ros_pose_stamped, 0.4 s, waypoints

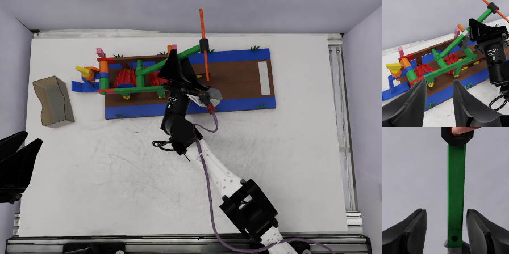R 576 15 234, 92 -28 29, 5 -63 -77, 40. L 340 264 444, 90 -44 -10, -43 -90 9, 23. Camera 310 -6 841, 13 -1 -99, 0 -100 1
right_pose: {position: {x: 0.5760, y: 0.0150, z: 0.2344}, orientation: {x: -0.486, y: 0.345, z: -0.762, w: 0.253}}
right_gripper: {position: 0.0404}
left_pose: {position: {x: 0.3399, y: 0.2639, z: 0.4440}, orientation: {x: 0.728, y: -0.134, z: 0.648, w: 0.180}}
left_gripper: {position: 0.0231}

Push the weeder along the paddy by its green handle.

right_pose: {position: {x: 0.5358, y: 0.0058, z: 0.2304}, orientation: {x: -0.469, y: 0.360, z: -0.768, w: 0.248}}
right_gripper: {position: 0.0415}
left_pose: {position: {x: 0.3397, y: 0.2637, z: 0.4443}, orientation: {x: 0.728, y: -0.135, z: 0.648, w: 0.179}}
left_gripper: {position: 0.0242}
